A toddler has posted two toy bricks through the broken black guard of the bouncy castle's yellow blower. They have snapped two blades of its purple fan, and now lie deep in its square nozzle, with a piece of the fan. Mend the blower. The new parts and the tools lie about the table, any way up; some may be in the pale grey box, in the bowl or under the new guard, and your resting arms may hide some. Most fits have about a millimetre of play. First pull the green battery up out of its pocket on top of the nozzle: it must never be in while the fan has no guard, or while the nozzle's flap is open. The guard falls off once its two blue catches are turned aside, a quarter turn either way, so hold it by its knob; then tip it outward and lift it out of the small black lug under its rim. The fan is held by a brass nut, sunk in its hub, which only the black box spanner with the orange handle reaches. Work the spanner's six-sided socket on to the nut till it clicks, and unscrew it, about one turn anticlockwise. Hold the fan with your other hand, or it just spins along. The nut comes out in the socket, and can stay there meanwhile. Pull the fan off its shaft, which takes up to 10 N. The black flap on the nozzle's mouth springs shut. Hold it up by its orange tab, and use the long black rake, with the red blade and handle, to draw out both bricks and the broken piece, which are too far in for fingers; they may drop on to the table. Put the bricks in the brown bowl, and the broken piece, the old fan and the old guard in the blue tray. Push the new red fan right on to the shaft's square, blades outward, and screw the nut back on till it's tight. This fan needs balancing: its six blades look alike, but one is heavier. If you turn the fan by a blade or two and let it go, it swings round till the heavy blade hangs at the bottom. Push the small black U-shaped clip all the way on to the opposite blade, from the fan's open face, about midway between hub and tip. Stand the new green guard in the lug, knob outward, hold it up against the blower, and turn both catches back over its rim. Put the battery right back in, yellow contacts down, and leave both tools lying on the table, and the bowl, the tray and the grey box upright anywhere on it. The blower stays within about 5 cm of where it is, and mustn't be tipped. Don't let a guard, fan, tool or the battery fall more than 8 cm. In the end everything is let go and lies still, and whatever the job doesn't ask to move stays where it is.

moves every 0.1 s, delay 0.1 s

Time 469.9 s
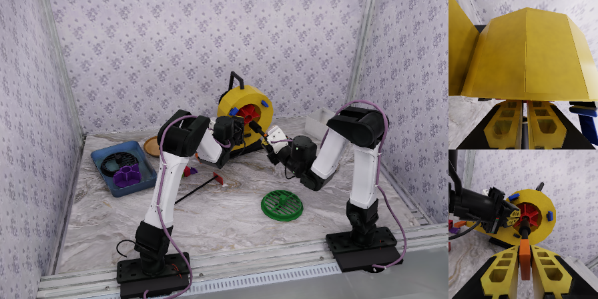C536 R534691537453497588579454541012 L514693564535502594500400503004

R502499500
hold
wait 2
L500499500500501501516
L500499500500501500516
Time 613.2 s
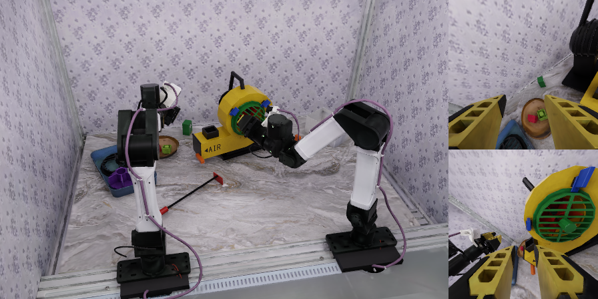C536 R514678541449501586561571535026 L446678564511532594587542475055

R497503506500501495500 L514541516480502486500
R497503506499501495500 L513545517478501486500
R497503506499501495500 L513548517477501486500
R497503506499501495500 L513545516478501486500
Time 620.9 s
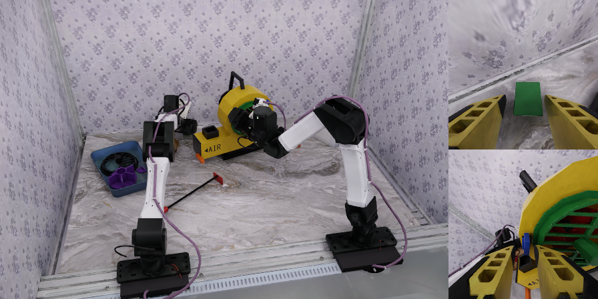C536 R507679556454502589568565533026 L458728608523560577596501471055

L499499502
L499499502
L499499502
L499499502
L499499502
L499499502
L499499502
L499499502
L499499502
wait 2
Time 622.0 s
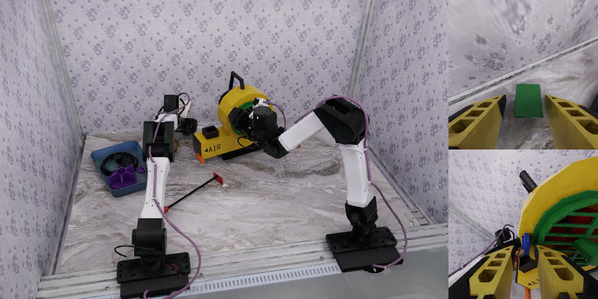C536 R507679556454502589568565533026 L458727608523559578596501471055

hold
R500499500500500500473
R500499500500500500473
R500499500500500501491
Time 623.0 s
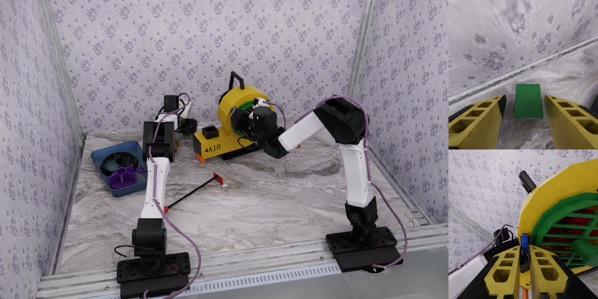C536 R507680557455502589572560534008 L458728608523559578596501471055

R499498499524499454493
R499498499525499451493
R499498499526499449493
R498498499526499448493
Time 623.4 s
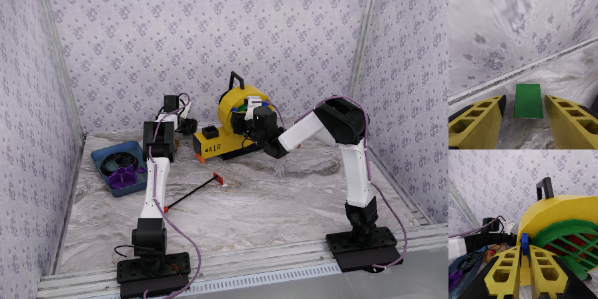C536 R507679557455503589589511544008 L458728608523559578596501471055

R498498499527499448493
R498498499527499448493
R498498499527499448493
R498498499526499448493
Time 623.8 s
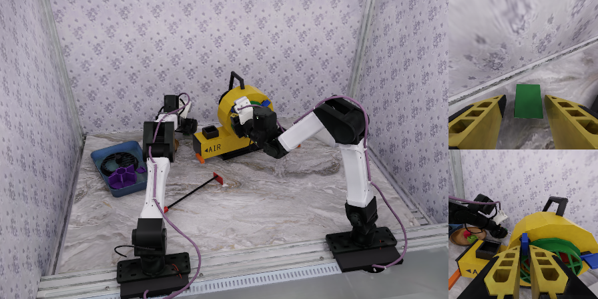C536 R507679557456503590583463542008 L458728608523559578596501471055

R498498499526499448493
R498498499519498462493
R498498499512498476493
R498498499507498488520
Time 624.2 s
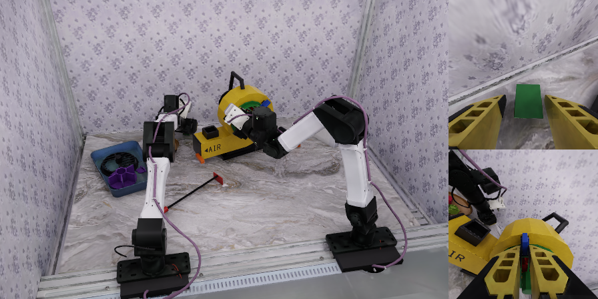C536 R507680557456502590555422529008 L458728608523559578596501471055

R498498499504498494520
R498498499502498497515
R498498499
R498498499
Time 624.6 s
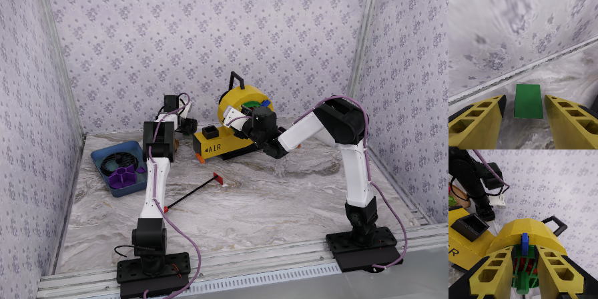C536 R507680557456502590551418527026 L458728608523559578596501471055

R497498498
R497498498
R498498498
R498498498
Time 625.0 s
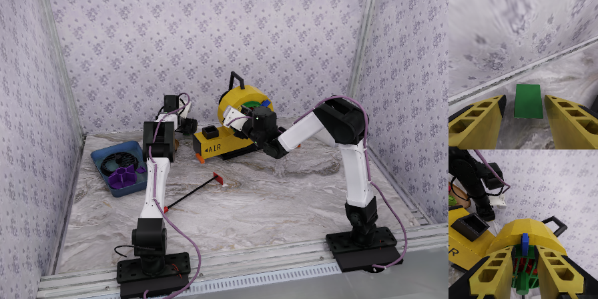C536 R507680557456503590550418527026 L458728608523559578596501471055

R498498499
R503498490
R506498482
R509498477
R509496479
R509487479502499503500
R507484479503499503500
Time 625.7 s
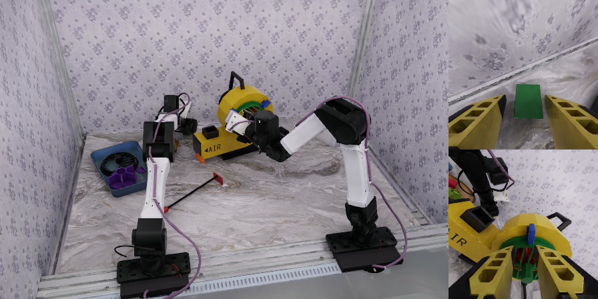C536 R509683554455505589548417529026 L458728608523559578596501471055

R508486479502499503500
R508486480502500503500
R509487481502501503500
R509488482502501503500
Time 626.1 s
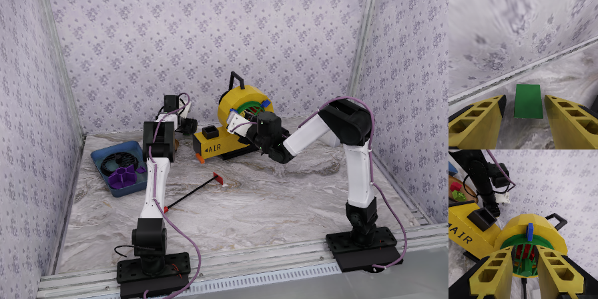C536 R510682550454505589548417529026 L458728608523559578596501471055

R510488482502501503500
R509488485502501503500
R508488487502501503500
R506488489502500503500
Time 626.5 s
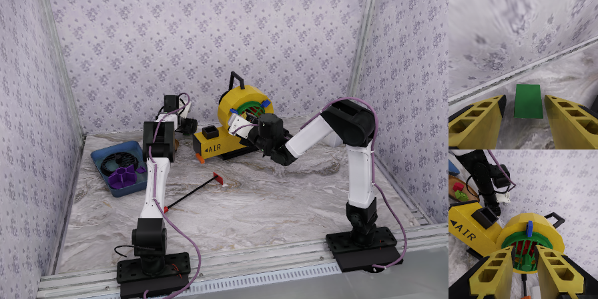C536 R511682548455505589548417529026 L458728608523559578596501471055

R506489490502500503500
R506489490502500503500
R506489490502500503500
R506489490
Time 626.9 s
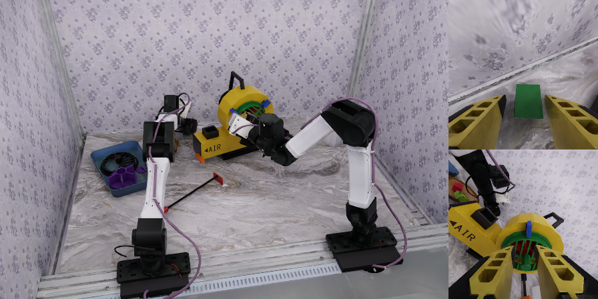C536 R511682548455504589549417528026 L458728608523559578596501471055

R506489490
R505489490
R506490490
R505489490
R505489490
R505489490
R505489490
R505489490
R505490492
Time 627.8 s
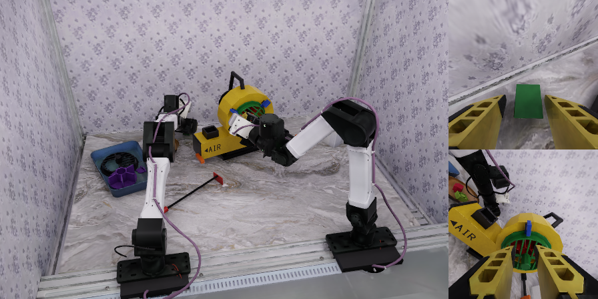C536 R512681547455503589549418528026 L458728608523559578596501471055

R503494495
R502499498
R501503499
R501503499
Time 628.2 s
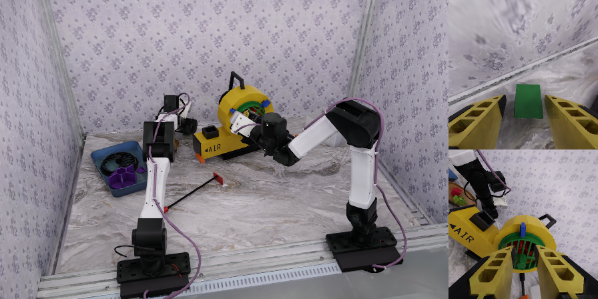C536 R513678546455501589551418527026 L458728608523559578596501471055

R501503499
R500503499
R500503499
R500502499
R500503499
R500503499
R500503499 L500500500500500500460
R500503499 L500500500500500500460
R500503499 L500500500500500500463
R500503499 L500500500500500500471
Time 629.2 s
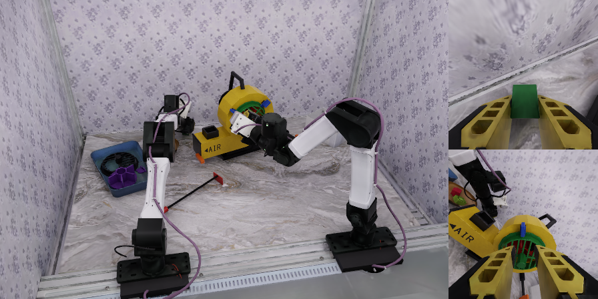C536 R513678546455501589551418527026 L458728608523559578596501471030

R501502500 L499501500500500500471
L500501500500500500471
R509499500495501504500 L500486498
R517497499490502509500 L500471496
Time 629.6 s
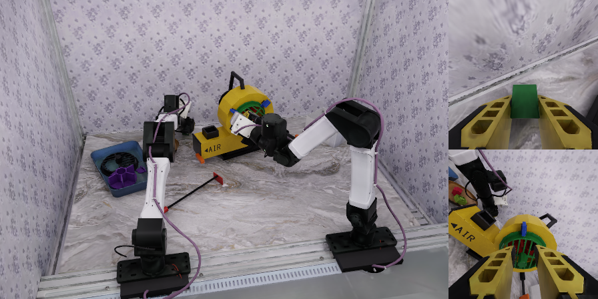C536 R513679545455502589551418527026 L458728608523559578596501471030

R520496499489503511500 L500464496
R521499499486503512507 L502452490499504500490
R524506502483503512507 L504439485500507500490
R525513503482503510500 L506430483501508500490
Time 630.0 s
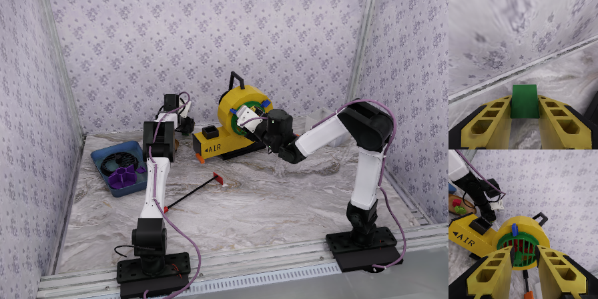C536 R518673544456501590562429532033 L458727607522562575596500471030

R525514502481503511500 L511422477503514500490
R524514500480502511500 L516423471503519500490
R521515499481501510500 L517435468502520500490
R521514499480501511507 L518446462499522501490
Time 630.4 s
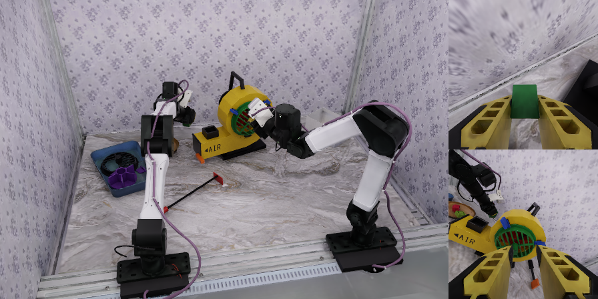C536 R526670544460506591573442536033 L462709603530560574592502461030

R522515499479501511507 L517455458497523501490
R520517498480500510500 L515461459496522500490
R520515498480501511500 L515458456497522500490
R520515497480500511500 L516452455499523499490
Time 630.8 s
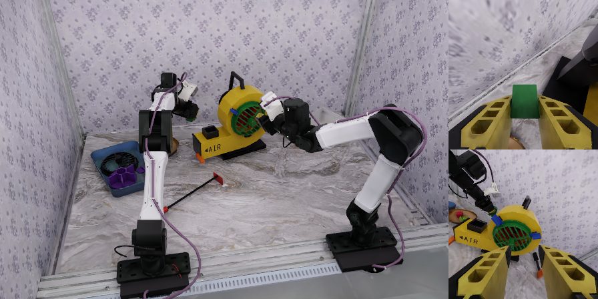C536 R533669544461512591581458541039 L466704595541564565584501446030

R519515497480500511500 L516446456501522499490
R519513497480500511507 L519443454502522498490
R519512496480500512507 L522443452502522497490
R518510496481500512500 L523445451502522496490
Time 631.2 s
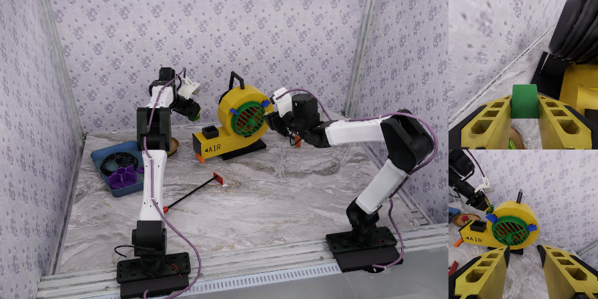C536 R540670543461520590586474544046 L470696586551565556574501433030

R518506496481500513500 L527448448502523495490
R518503496481500513500 L530451446502523494490
R517501497482500513500 L531455445502522494490
R510499497486499510500 L525465454501517494490
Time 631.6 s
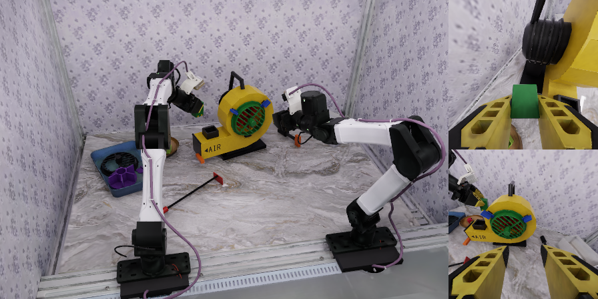C536 R547671543461527588589488544046 L474687578559563550564501423030

R503499497490498507500 L526473456500516494490
R498500497493498504500 L524478458500515494490
R498499499495498503500 L522481459499515495490
R499496500496499502500 L520478461500514495490
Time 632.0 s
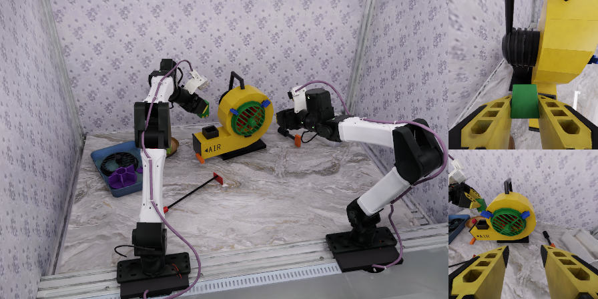C536 R548671542459531586590497544046 L481685570566562543554500416030

R499496500496499502500 L517475466501512495490
R499496501497499501500 L513479470501509495490
R499494501497499501500 L510483474501507495490
R499494501 L508487477501507495490
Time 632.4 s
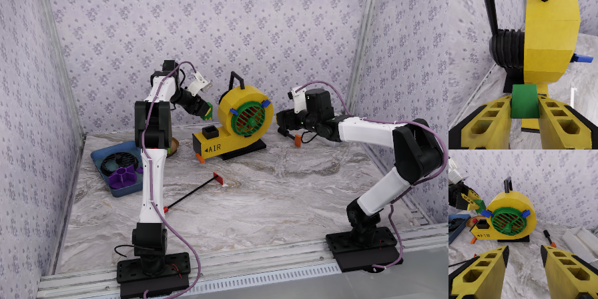C536 R548672542459532585590498544046 L483685566568562539550499414030

R499494501 L508486481502506495490
R499494501 L508484484504506495490
R499495501 L508484484504506495490
R499494501 L508479484504506495490
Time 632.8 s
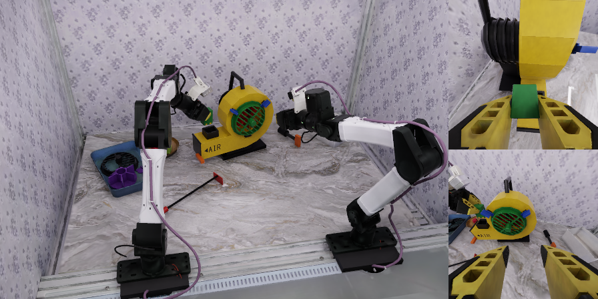C536 R548672542459532585590498544046 L483689565568563537550497413030

R499494501 L508475485505506495490
R499494501 L508472485505506495490
R499494501 L508473484504506495490
R499494501 L508473484504506495490
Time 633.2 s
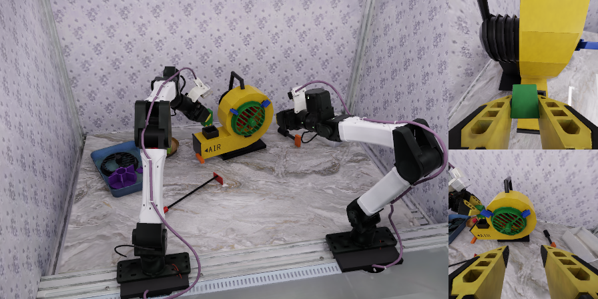C536 R548671542459532585590498544046 L483690566568563538550498413030

R500495501 L508473484504506495490
L508473484504506495490
R501503500 L508473484504506495490
R500503500 L508473484504506495490
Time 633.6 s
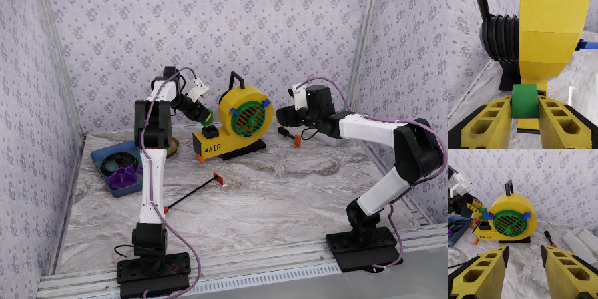C536 R548670542458533584589499545046 L483689565568563537549498413030

L507476485503505495490
L505483488502504496490
L503494492499502497490
L502503495
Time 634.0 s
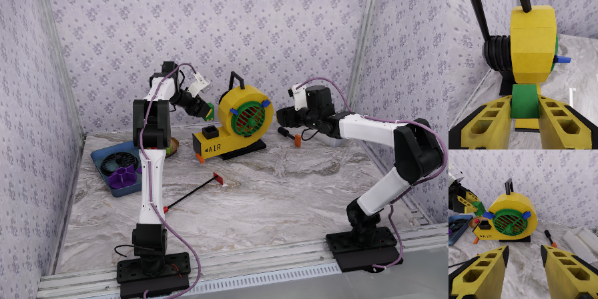C536 R548670542458533584589500545046 L485681563572558538546501411030

L501506496497500499490
L500505497
L500505497
L500502498
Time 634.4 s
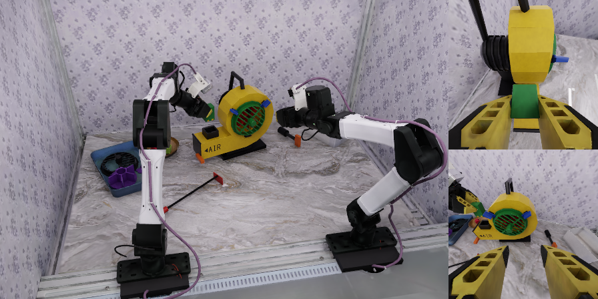C536 R548670542458533584589500545046 L485682562572558537546500411030

L500502498
L500502498
L500502498
L500502498
L500502498
L500502498
L500502498
L500502498
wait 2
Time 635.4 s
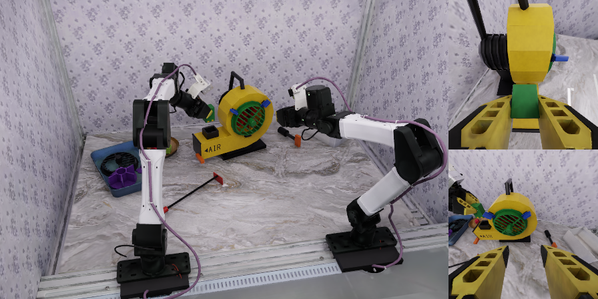C536 R548670542458533584589500545046 L485683562573558536545499411030

hold
L500498500
L500498500
L500498500
L501501499
L501505498500500501490
L502504499
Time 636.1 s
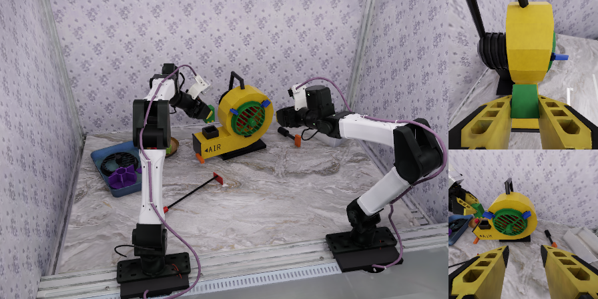C536 R548670542458533584589500545046 L485684561573559536545498411030

L502505501
L503505501
L502506501501500502490
L502506501
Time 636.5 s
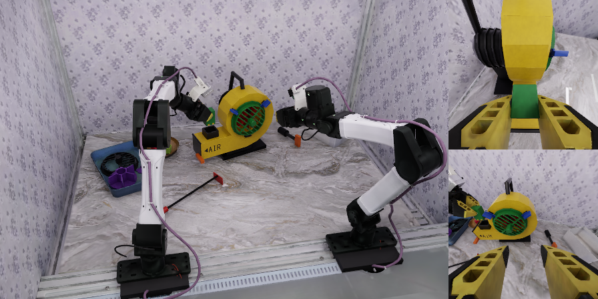C536 R548670542458533584589500545046 L486686560573559535545497411030

L502506502502499503490
L501507502502499503490
L500505503502499503490
L498502505502498503490
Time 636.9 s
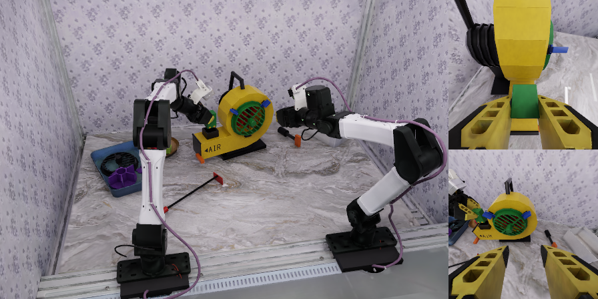C536 R548670542458533584589500545046 L487688559573559534544497410030

L498501505502498503490
L497501504502498503490
L497501504502498503490
L497501504502498503490
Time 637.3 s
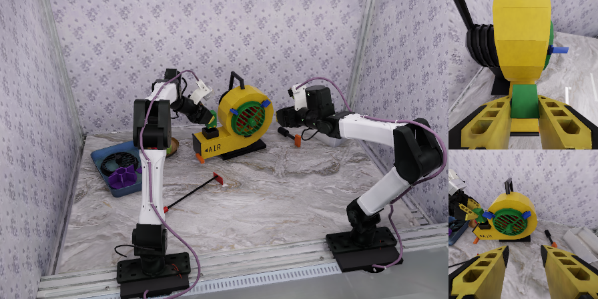C536 R548670542458533584589500545046 L487688559573559534544497410030

L497501504502498503490
L497502504501498503490
L497502504501498503490
L497502504501498503490
L497502504501498503490
L497502504501498503490
L497502504501498503490
L498502504501498503490
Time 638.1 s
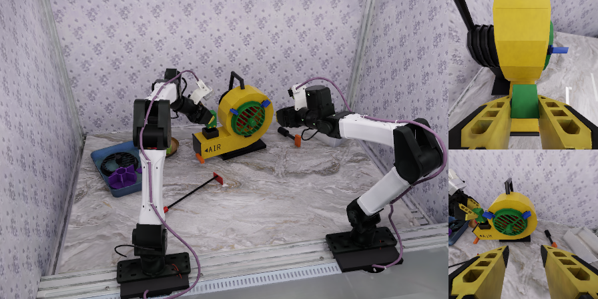C536 R548670542458533584589500545046 L486688560573559535545498410030

L498501503
L499500503
L499500502
hold
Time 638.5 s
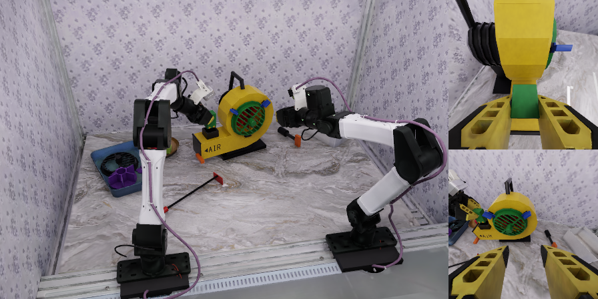C536 R548670542458533584589500545046 L486688560571560536545499411030

hold
hold
hold
hold
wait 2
